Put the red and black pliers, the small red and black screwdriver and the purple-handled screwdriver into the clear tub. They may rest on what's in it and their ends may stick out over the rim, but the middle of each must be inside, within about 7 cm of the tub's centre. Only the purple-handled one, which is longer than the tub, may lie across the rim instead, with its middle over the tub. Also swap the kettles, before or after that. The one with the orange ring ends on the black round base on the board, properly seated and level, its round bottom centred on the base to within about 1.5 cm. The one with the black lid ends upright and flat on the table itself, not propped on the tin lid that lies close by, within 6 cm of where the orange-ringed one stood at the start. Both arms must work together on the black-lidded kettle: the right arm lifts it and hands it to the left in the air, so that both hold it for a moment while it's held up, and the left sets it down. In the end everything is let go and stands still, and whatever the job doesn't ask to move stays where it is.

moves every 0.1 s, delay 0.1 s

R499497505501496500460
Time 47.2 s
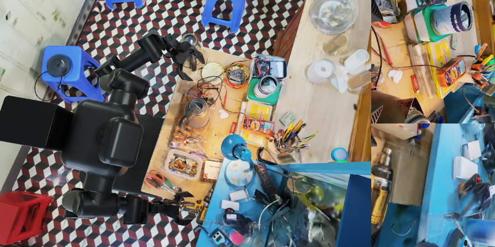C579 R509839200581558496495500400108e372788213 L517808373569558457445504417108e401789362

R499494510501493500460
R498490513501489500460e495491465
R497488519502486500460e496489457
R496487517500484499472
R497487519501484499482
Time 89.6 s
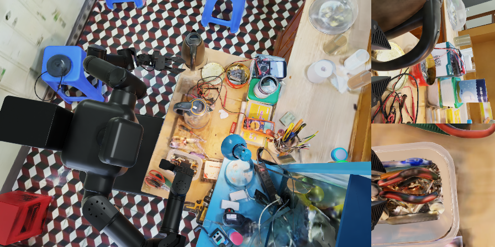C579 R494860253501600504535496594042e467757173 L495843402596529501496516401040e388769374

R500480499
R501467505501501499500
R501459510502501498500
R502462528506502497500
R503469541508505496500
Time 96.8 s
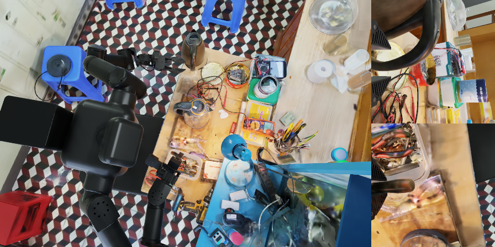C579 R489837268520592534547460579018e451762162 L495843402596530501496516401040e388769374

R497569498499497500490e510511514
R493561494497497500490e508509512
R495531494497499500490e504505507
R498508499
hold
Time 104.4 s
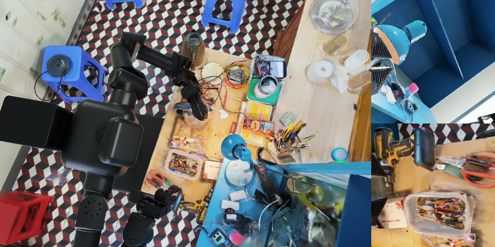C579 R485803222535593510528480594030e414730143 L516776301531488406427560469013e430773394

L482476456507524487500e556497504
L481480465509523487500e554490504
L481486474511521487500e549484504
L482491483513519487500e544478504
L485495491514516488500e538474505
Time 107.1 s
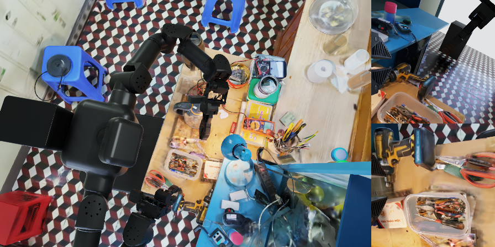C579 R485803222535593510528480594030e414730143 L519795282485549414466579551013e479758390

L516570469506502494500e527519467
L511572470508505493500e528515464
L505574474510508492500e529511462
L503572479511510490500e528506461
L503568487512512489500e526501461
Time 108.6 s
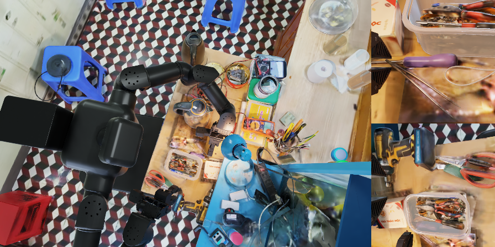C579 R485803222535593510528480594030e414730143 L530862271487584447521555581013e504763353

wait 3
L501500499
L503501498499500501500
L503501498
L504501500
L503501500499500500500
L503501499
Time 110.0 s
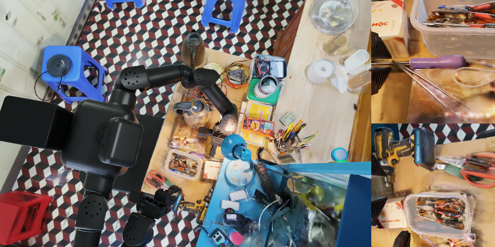C579 R485803222535593510528480594030e414730143 L533863270486582445520557580013e505763349

L503501499
L502501499
L501502498499500501500
L501503498
L500504499
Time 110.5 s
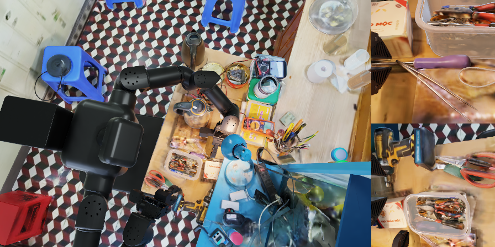C579 R485803222535593510528480594030e414730143 L535864269486581443519559579013e505763347

L499504498
L499504498
L499504498
L498504498
L497504498
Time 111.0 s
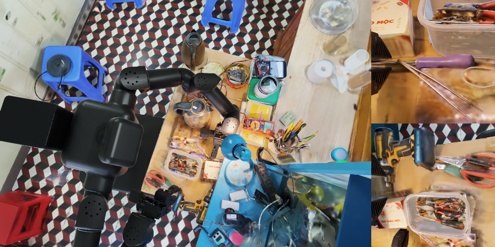C579 R485803222535593510528480594030e414730143 L536865268486581443520559579013e505764344

L497504498
L498504498
L498505498
L498505498
L498503499
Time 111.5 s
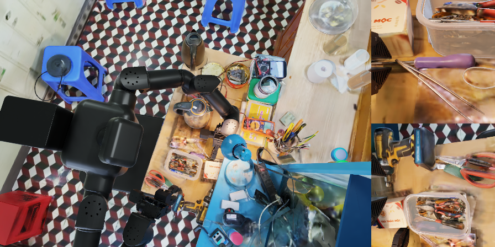C579 R485803222535593510528480594030e414730143 L535867267486581443520558579013e505765343

L498503499
L498504498
L497504498
L498504498
L498505498
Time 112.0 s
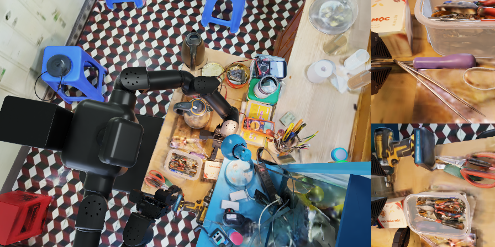C579 R485803222535593510528480594030e414730143 L535868266486581443520558579013e505765341

L497505497
L498503499
L498503499
L498504498
L498504497
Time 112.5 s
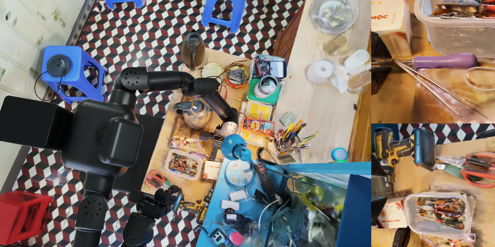C579 R485803222535593510528480594030e414730143 L535870265486581443520558579013e505766340

L498504498
L498504499
L497505498
L498503498
L500500500
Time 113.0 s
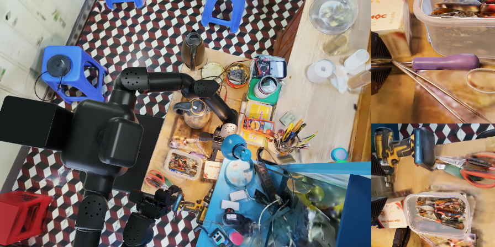C579 R485803222535593510528480594030e414730143 L535870263486581443519559578013e505766338

L500500500
hold
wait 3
L499501500
L499503500499500500500
L499504499
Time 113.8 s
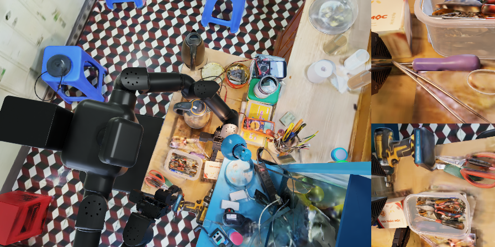C579 R485803222535593510528480594030e414730143 L535870263486581443520559578013e505766337

L499505500
L499506501
L498507501
L500500500500500500500
L500500500
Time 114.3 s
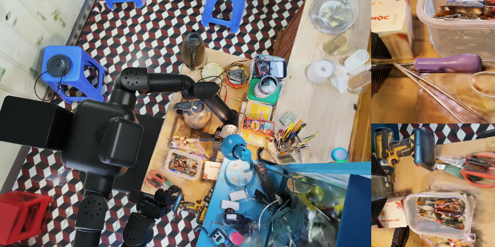C579 R485803222535593510528480594030e414730143 L535870262486580441519560577012e505767337

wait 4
L499501502504499499500
L498501503508498498500
L497501503507499499500
L496501502507500499500
L496502502510500498500
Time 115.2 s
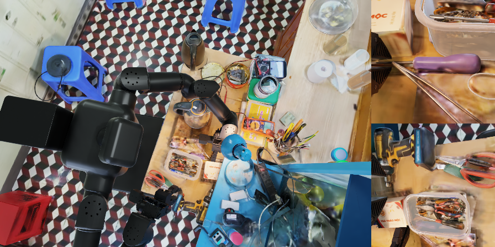C579 R485803222535593510528480594030e414730143 L535871263489586451519551584012e505766338

L496502502510500498500
L497502501509501498500
L500500500500500500500
L500500500500500500500
L499500497
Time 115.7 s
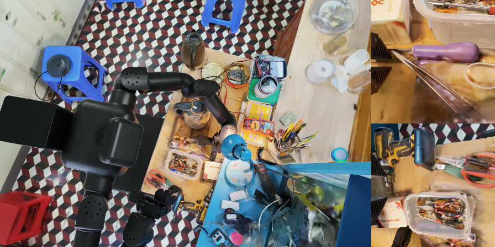C579 R485803222535593510528480594030e414730143 L536872268492592462519539590011e505766339

L499500498
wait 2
L497498501
L494496503
L493495502
L493495500
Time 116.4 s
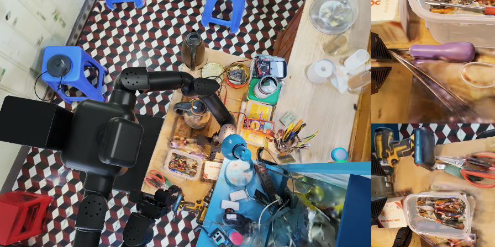C579 R485803222535593510528480594030e414730143 L534871269492592463519538590011e505766341

L493495499
L494496500
L495497498
L495498497498501500500
L495498496
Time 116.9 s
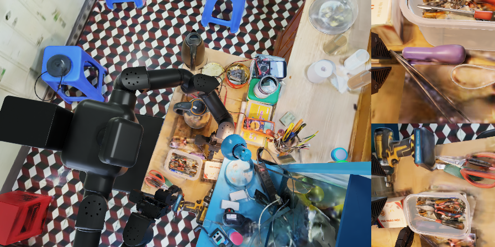C579 R485803222535593510528480594030e414730143 L531870268491592462520539590011e504766345

L496498497499501500500
L496498497499502500500
L497498498
L497497497
L498498497
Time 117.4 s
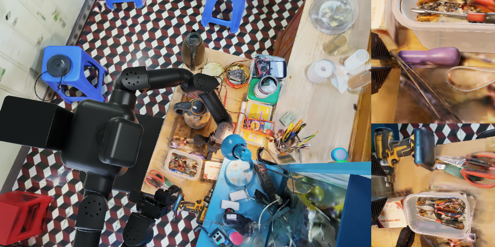C579 R485803222535593510528480594030e414730143 L529869267491592461522540589011e504766345

L499499496
L499500495
L498500495
L498500496
L498500496
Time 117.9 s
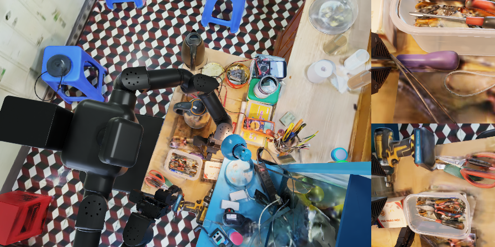C579 R485803222535593510528480594030e414730143 L529870266491592461522540589011e504766345

L498500495
L498499496
L499499498
hold
hold
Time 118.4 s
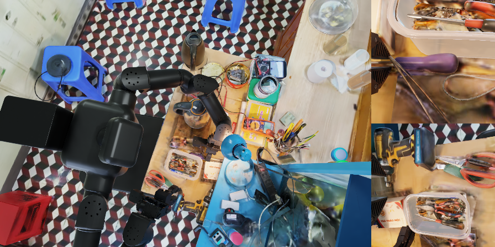C579 R485803222535593510528480594030e414730143 L528870265491592461522540589011e504767344

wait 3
L500501499
L500503498
L500503498
L500503499501500500500
L500503500
L499503500502501500500
L499503500
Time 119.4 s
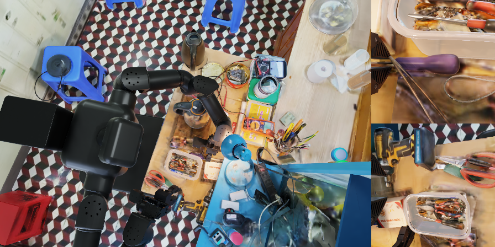C579 R485803222535593510528480594030e414730143 L528871265491592462522539590011e504767343

L499502499
hold
hold
hold
hold
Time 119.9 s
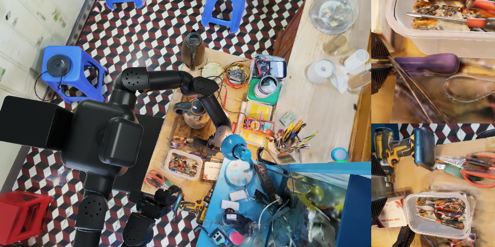C579 R485803222535593510528480594030e414730143 L528871264490592463522538590011e504767342

L500500500
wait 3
L500500500500500500489
L500501500500500500489
L500500500500500500494
hold
hold
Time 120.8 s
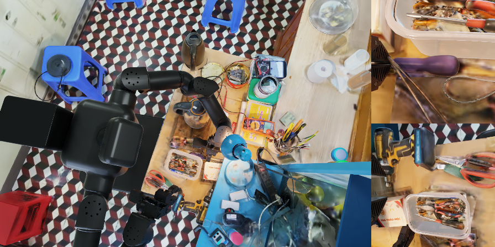C579 R485803222535593510528480594030e414730143 L528871264490592463522539590004e504767342

hold
L501496502
L501492503499500500497
L501486502496500501497
L502482501495500501497
L503481505494500501497
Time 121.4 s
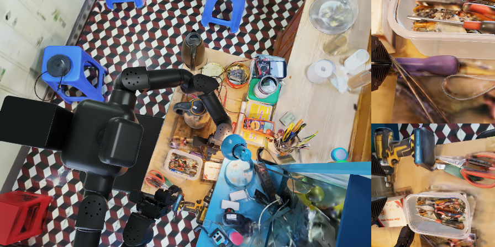C579 R485803222535593510528480594030e414730143 L528867266489591460522542588004e504766346

L502481507494500501497
L502484510494500501497
L501485511493500502497
L502491508496500501497
L502496501
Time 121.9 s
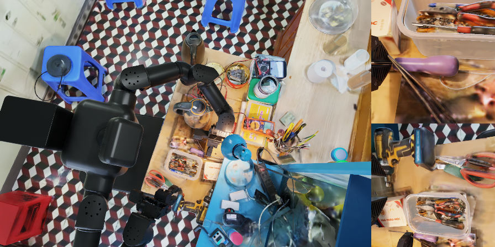C579 R485803222535593510528480594030e414730143 L529861272488587452521550584004e503763354

L500496496
L500497497
L500497497
L500497497
L500497497
L500498498
L500498498
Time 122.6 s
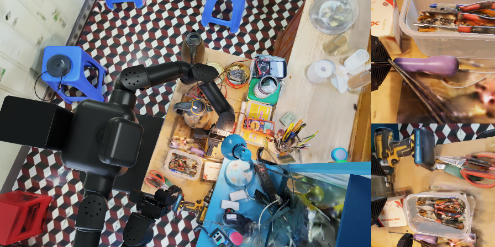C579 R485803222535593510528480594030e414730143 L529861271488586451521550584004e503763355

hold
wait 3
L501502499
L501504498
L502505498
L501505499
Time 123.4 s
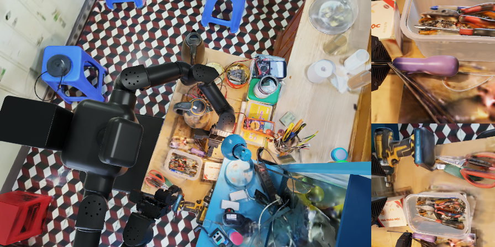C579 R485803222535593510528480594030e414730143 L529861269488586451521551583004e504763353

L500505499
L500505499
L500505499500499501497
L500504499
L500503499
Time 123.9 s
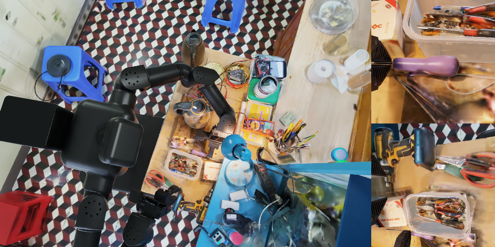C579 R485803222535593510528480594030e414730143 L530862268488586450520551584004e504764351

L500503498500499500497
L501503498
L500502498
L500502497500499500497
L501502498
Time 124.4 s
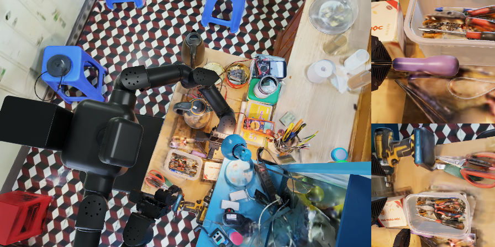C579 R485803222535593510528480594030e414730143 L531862266488586450519551584004e504764350

L501502498501499500497
L501502499
L501502500
L501502501
hold
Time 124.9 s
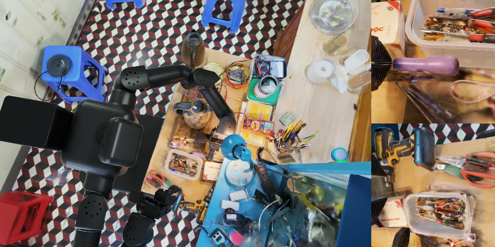C579 R485803222535593510528480594030e414730143 L531862265489586450519551584004e504764350

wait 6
L499496506
L498492511
L496482512
L493474509
L489467503
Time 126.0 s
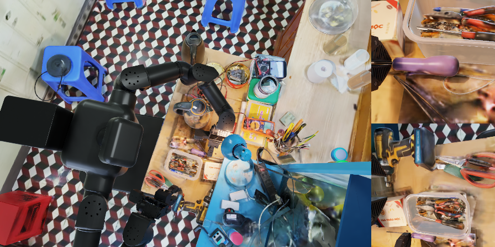C579 R485803222535593510528480594030e414730143 L529857271489587451518550585004e503762356

L484464498
L485474492
L488486490500500498497
L489492491
L487492491
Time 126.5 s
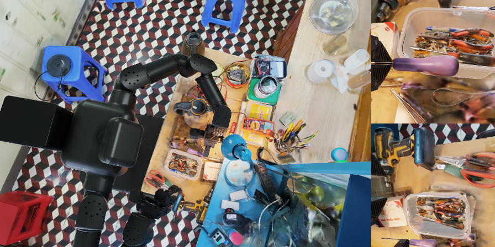C579 R485803222535593510528480594030e414730143 L522847268491587452519549585004e501760364

L489493492500500499497
L491494493
L490494493500501499497
L491494493
L490493492500500499497
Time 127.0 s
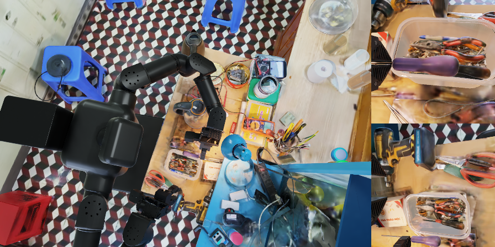C579 R485803222535593510528480594030e414730143 L518844264492587452520548585004e501760364

L491494493
L491495493500500499497
L493496495
L493495495
L494496495500501499497
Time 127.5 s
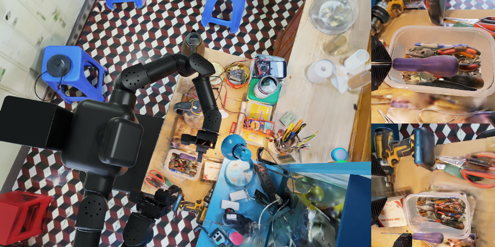C579 R485803222535593510528480594030e414730143 L514842261494588453520547586004e500761364

L496497497
L496497497
L496498497
L495497496501500500497
L495497496
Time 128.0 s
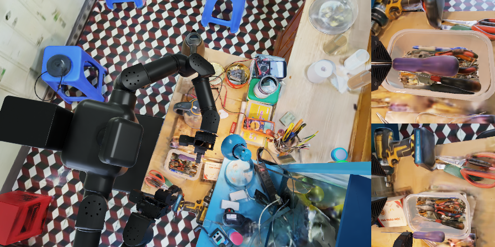C579 R485803222535593510528480594030e414730143 L512841260494589454521546586004e501761364

L496497496
L497497497
L496497497500500499497
L496497497
L496497497
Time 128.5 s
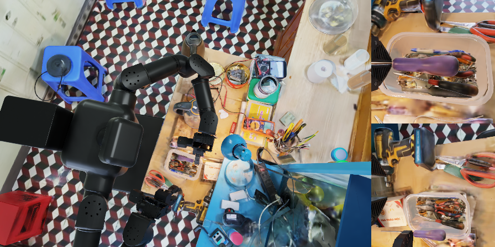C579 R485803222535593510528480594030e414730143 L510840259495589454521546586004e501761363

L497498497
L496497497
L496497497
L496497497
L496498497
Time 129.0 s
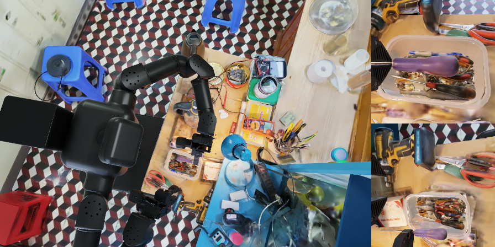C579 R485803222535593510528480594030e414730143 L509839258495589454521546587004e501762363

L497498497500500499497
L498498498
L498499499
hold
hold
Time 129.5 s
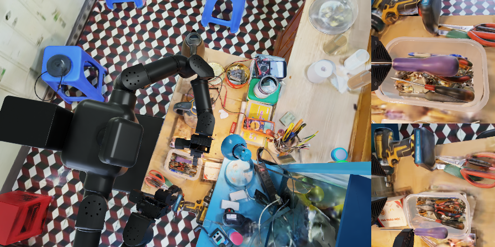C579 R485803222535593510528480594030e414730143 L509839257496589454521545587004e500763362

hold
L492515495501501499497e499507494
L478542488503502497497e496521483
L468548486503503498497e494525480
L477527494e496514490
L495507499
L502501500
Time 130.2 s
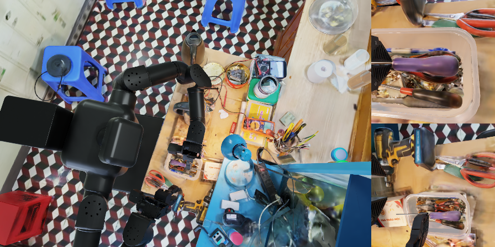C579 R485803222535593510528480594030e414730143 L501853253498590457525542587004e499769357

hold
hold
hold
L500499500500500500523
L500499500500500500523
L500499500500500500519
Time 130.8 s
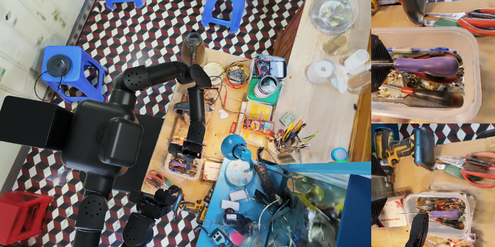C579 R485803222535593510528480594030e414730143 L501853253498590457525542587019e499769358

L500499500500500500508
L501492504
L501486508
L507483516502503498500
L510482523504507497500
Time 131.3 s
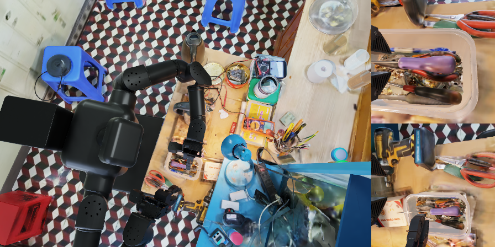C579 R485803222535593510528480594030e414730143 L501849256498591459527541587026e499766360

L512486519504506497500
L509491512502504497500
L506495510502503498500
L505496510502503498500
L505497508502503499500
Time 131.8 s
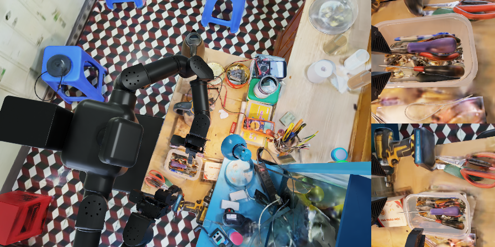C579 R485803222535593510528480594030e414730143 L505844263498593463536535587026e501761363

L504498508502502499500
L504498508502502499500
L503498508
L503498506501502499500
L503499505
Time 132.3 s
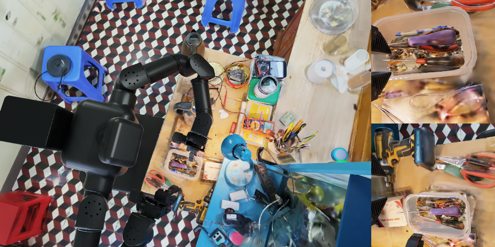C579 R485803222535593510528480594030e414730143 L506842266498594465539533586026e501759364

L503499505501501499500
L502500505
L502500505502501499500
L501499505
L501498504501502500500
